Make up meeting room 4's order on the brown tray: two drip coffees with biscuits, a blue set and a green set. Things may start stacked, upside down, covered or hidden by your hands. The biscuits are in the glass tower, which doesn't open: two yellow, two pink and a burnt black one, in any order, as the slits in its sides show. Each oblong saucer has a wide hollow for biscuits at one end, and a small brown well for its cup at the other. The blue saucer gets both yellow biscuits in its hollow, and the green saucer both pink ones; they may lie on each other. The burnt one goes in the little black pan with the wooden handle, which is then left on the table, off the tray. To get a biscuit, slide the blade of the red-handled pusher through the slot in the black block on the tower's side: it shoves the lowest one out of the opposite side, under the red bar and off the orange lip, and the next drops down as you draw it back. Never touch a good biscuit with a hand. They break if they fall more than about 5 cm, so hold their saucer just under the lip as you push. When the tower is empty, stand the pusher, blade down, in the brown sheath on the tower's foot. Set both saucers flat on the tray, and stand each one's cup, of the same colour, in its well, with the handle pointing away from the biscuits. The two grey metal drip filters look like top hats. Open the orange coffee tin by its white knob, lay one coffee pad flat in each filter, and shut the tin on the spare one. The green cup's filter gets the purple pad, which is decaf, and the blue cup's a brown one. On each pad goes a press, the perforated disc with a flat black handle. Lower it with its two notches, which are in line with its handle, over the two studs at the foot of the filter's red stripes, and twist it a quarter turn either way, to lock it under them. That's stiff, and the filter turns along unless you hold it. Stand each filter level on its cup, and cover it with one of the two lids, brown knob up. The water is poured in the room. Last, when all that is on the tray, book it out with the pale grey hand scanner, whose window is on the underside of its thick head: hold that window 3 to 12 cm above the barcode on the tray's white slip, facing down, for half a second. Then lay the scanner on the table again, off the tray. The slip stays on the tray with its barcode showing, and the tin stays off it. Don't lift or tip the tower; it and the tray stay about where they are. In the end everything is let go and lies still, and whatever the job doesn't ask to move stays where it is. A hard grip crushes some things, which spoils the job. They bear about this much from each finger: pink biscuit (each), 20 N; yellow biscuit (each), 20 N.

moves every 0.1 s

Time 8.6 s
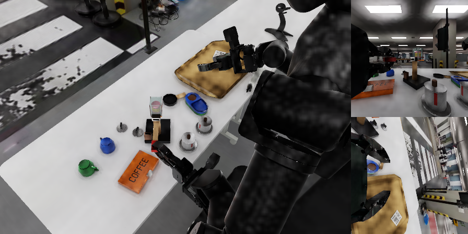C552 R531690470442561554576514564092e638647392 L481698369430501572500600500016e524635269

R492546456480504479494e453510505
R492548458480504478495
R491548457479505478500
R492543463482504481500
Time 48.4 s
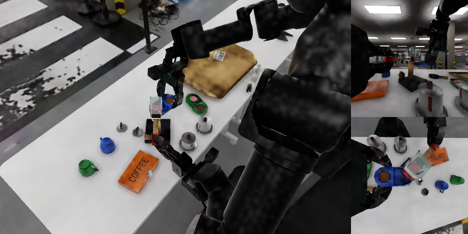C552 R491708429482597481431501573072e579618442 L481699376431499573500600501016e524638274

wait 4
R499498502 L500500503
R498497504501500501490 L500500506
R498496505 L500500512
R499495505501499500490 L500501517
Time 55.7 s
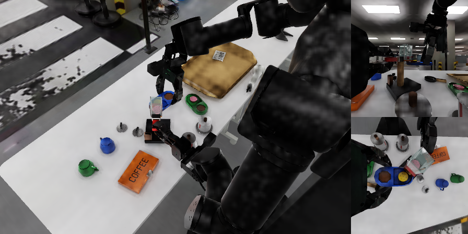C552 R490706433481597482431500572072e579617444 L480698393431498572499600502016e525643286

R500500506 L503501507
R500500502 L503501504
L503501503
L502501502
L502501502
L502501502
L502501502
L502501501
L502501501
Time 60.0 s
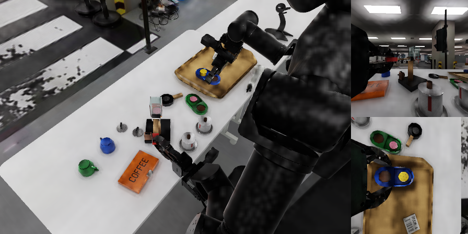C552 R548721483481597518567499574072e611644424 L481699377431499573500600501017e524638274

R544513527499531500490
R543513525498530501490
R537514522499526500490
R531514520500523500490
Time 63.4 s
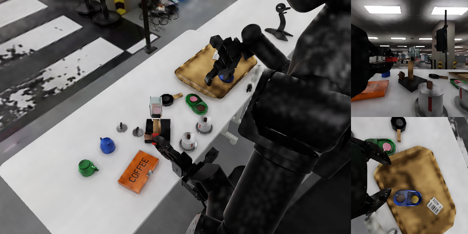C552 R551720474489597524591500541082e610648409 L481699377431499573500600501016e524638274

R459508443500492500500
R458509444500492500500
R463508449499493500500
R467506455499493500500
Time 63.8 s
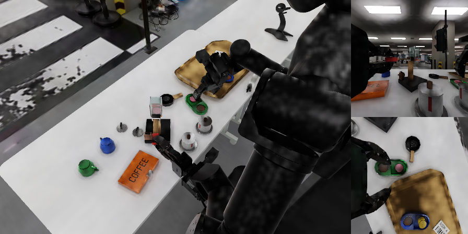C552 R534723451487597522587500550082e610649404 L481699377431499573500600501016e524638274

R478504469500495500500
R484501479500497500500
R492500491e502500506
R495499497e503500507
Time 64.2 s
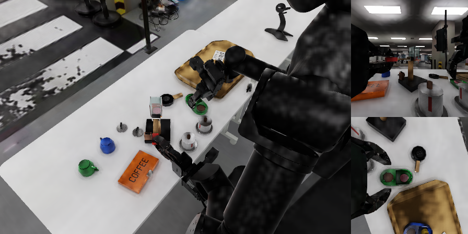C552 R529724443486597521585501553082e610648404 L481699377431499573500600501016e524638274

R500499503
R498499501
R498499501
R498499501
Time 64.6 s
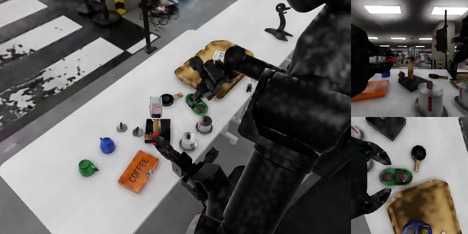C552 R529724443487597521585500553082e610648405 L481699377431499573500600501016e524638274

R499499501
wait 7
R500505501
R499510502
R500517502
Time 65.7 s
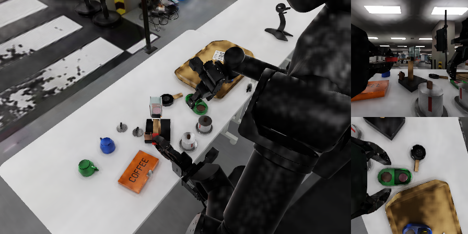C552 R528726444486597521585501553082e611648406 L481699377431499573500600501016e524638274

R500521502501500500500e507498518
R502517501e509498520
R504512501
R500505498500499500460
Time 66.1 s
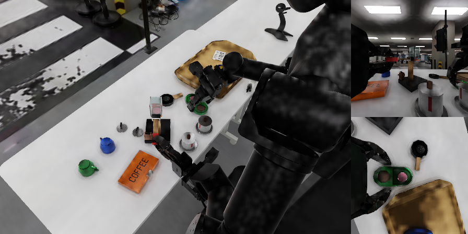C552 R528732445486596522585500553080e612648411 L481699377431499573500600501016e524638274

R500503499500500500460
R501502500500500499460e504498511
R501501499500500499460e504498511
R502502499500499499460
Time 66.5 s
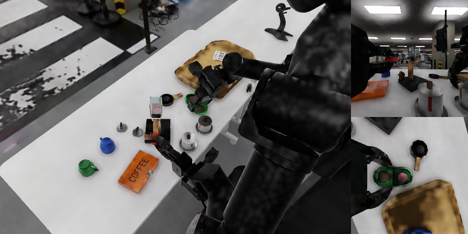C552 R528732445486596523585500553072e613647414 L481699377431499573500600501016e524638274

R501501498499500500460
R502501499
R502501499
R501501499
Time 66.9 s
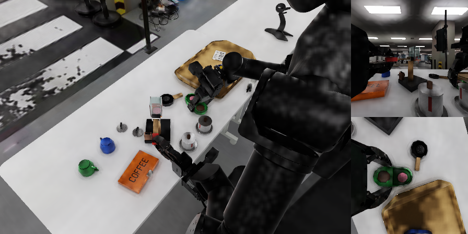C552 R528732445486596522585501553072e613647414 L481699377431499573500600501016e524638274

hold
hold
hold
R501499500
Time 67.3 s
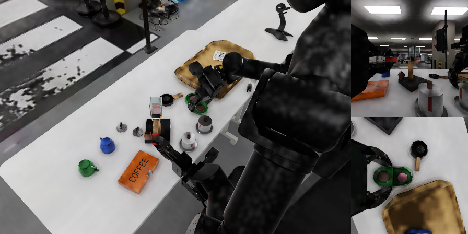C552 R528732445486596522585501553072e613647414 L481699377431499573500600501016e524638274

R501498500
R500495500
R500491500e505497511
R496486501501498501490e505496515
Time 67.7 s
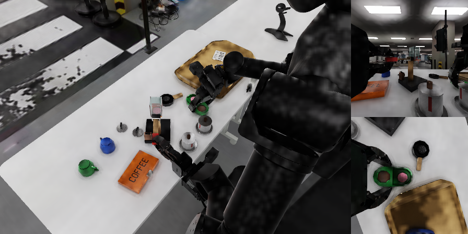C552 R529731443486597520585501552072e614647415 L481699377431499573500600501016e524638274

R494484503502496500490
R483480496501491501490
R477479493501486501490
R468477489501478501490e480489525
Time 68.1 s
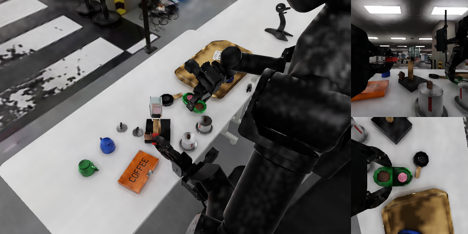C552 R524724440484597519575500566072e611645421 L481699377431499573500600501016e524638274

R462476487501473501490e472484531
R459475487501471501490
R457474485501470501490
R457474484501470501490
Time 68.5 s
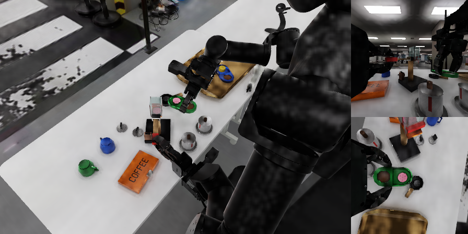C552 R509717433478597509542501591072e598637431 L481699377431499573500600501016e524638274

R456474483501470502490
R462477483502475501490
R468479482502479501490e463468515
R477485480501485501490e474475511
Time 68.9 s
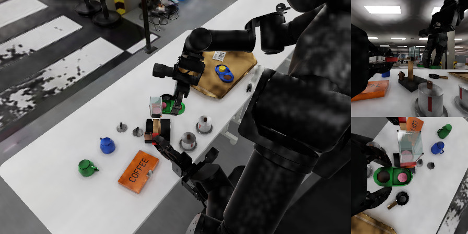C552 R497709424475597501510501600072e583627436 L481699377431499573500600501016e524638274

R484490488503490501490
R492495489501495500490
R494496489
R497497496
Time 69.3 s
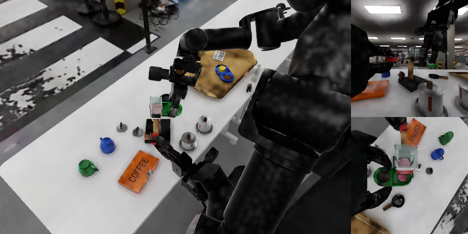C552 R494708420476597501503500600072e579624436 L481699377431499573500600501016e524638274

R497497497e499495505
R497497499e500495506
R496497504
R497497502
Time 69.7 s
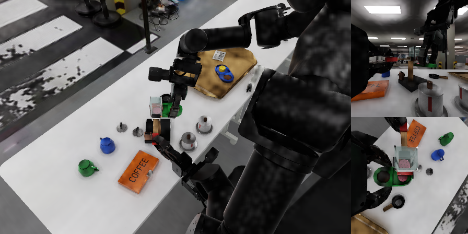C552 R494708420476597501503500600072e579623437 L481699377431499573500600501016e525638274

R497497501
R498498499
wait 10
R499498501 L500500503
R497495502500499501490 L500500506
R497494503 L500500512
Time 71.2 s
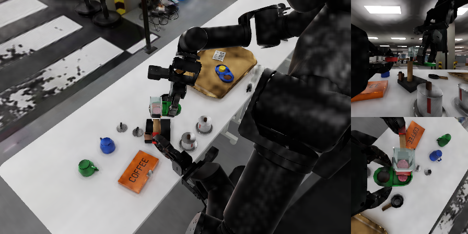C552 R493706420474597501503500600072e579622438 L481699378431499572500600502016e525639276

R498495503 L500500516
R499498501e499491508 L500500519
Re499491509 L500500520
R501500505 L500500519
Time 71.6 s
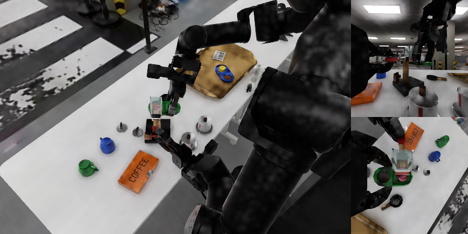C552 R492705420474597500502500600072e578620440 L481698386431499572500600502016e525641280

R501501503 L500501518
R500501502 L500501515
R500500504 L500501513
R500500507 L501501511
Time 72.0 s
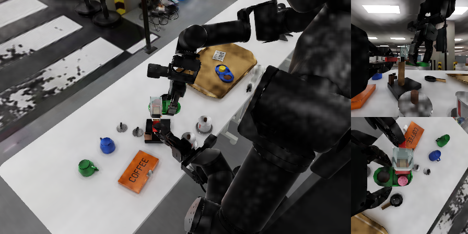C552 R492705421474597500502500600072e578619441 L481698391431498572499600502016e525643285

R501500511e501492509 L501502511
R501500509e501492509 L501502508
R500500508 L500502505
R500500503 L501502503
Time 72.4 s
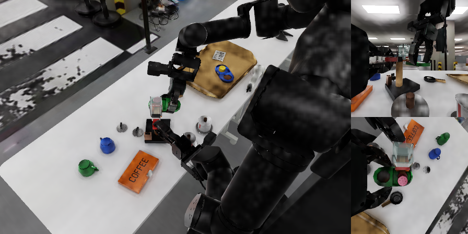C552 R493705424474597501502500600072e578617443 L480698394431498572499600502016e526644287

L501502502
L501502501
L501502501
L501502501
L501502501
L501502501
L501501501
L501501501
L501502500
L501502500
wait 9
R500500502 L501502500500500499514
R500500505 L501502500500500499514
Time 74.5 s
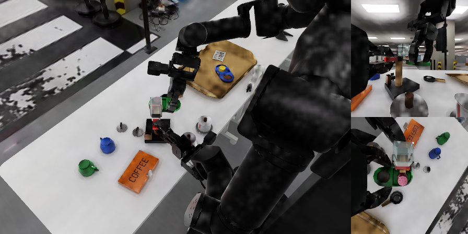C552 R493705424474597500502500600072e578617443 L481699394431499572500600501022e525644287

R501501512 L501500498500500500517
R502501517500501500490 L500499496500500500510
R508503526500508500490 L499499494501501494513
R514505531500514500490 L499498493502502488510
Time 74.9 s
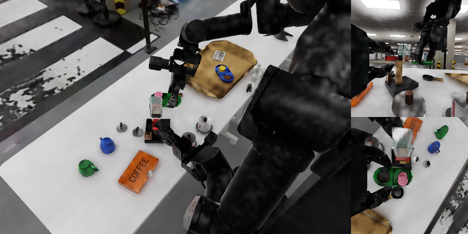C552 R494706433474596503509500600072e581616445 L481700393432503573507600501038e524642284

R523508537499520500490 L497496493504504479512
R527510538499524500490 L498495494505505471508
R530510541499527500490 L496491495506505465505
R531509540499527500490 L497489499507506462500
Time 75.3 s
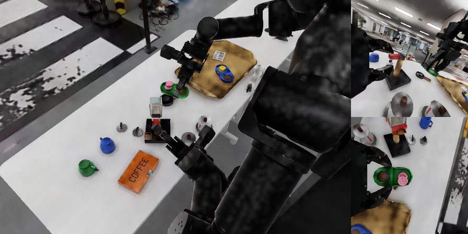C552 R505709450476596511543500590072e594621449 L482701391446529579552585505047e515632272

R531509541499527500490 L494487500508506461500
R531509541499527500490 L493488499507506461500
R531511541499527500490 L492489499507506462500
R531512541499527500490 L491491499507506463500
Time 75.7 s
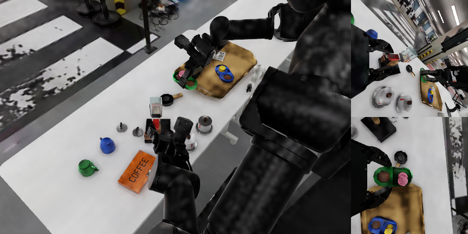C552 R516712468482596519574501567072e605625449 L483699390478545587592539503047e507622265

R531515540499528499490e517512492 L489493498505504468500
R531517540499528499490e512512490 L488494497504503473500
R529521537499528500490 L491495499504503482500
R528523537499527500490 L491497499502501489500
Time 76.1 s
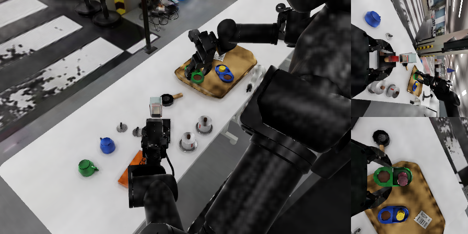C552 R528719485491596525594501533072e609629447 L481698389500544590600503499047e505620265

R525526531499524499490 L495498501501500495500
R521526527499522500490 L495498501
R514524515499514500490 L497498501
R508521509499508499490 L498498501
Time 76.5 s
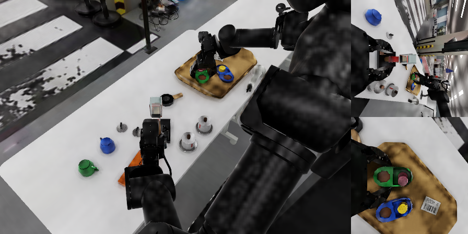C552 R535729495498597525600500508072e606630445 L481698389501544590600501499047e505620266

R502514503500504500490 L498498501
R499508500 L498498501
R500505498500500500514 L498498501
R500503497499499500512
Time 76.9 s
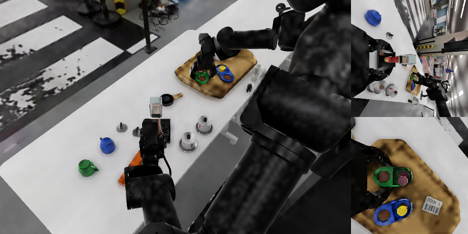C552 R535731496498597526600501506075e603630444 L480697390500544590600501499047e505620266

R500503497499499500510
R500502497499500499505
R500501498
R499500497
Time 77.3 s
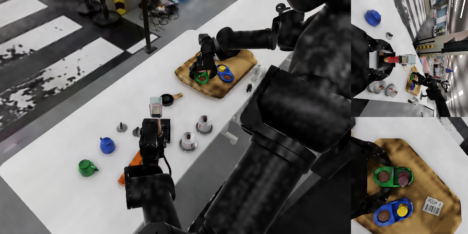C552 R535732496498597526600500506082e603630444 L480697390500544590600501499047e504620266

R500501498
hold
hold
hold
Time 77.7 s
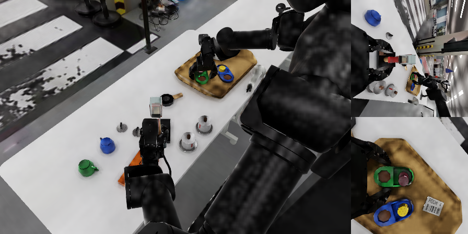C552 R535732495498597525600500506082e603630444 L480697390500544590600501499047e505620266

hold
L500501503502500499500
L501501507503500499500
L501502509504500499500
L501501510505500499500
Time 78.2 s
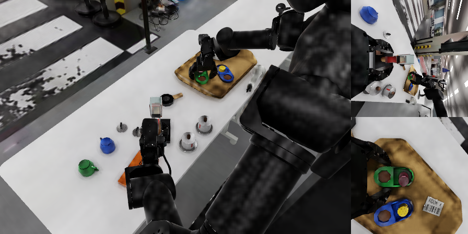C552 R535732495498597525600500506082e602630444 L480697393501539592600500499047e506623268

L500502508503500499496
L500502506502500499500
L500501504501500499495
L501502502500500499495
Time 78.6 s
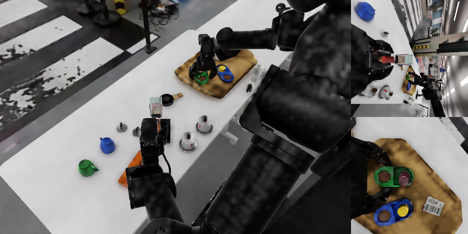C552 R535732495498597525600500506082e602630444 L480697395501536593600499499044e507625270

L501502500500500500495
L501502500500500500495
L501502499500500500495
L502502499499500499495
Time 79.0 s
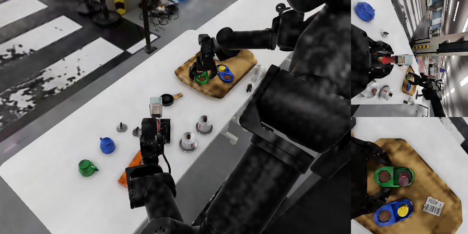C552 R535732495498597525600500506082e602630444 L480697395501536593600499499038e507626270

L502502499499500499495
L501500500500500500495
L500500500500500500495
L500501499500500500495
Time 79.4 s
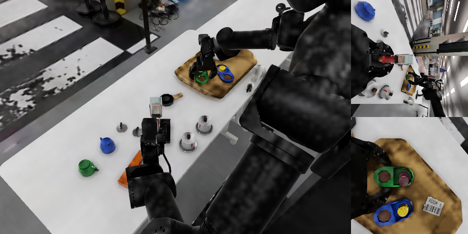C552 R535732495498597525600500506082e602630444 L480697395501536593600499499032e507625270

L500501499500500500495
L500501500500500500495
L501500500500500500495
L501500500500500500495
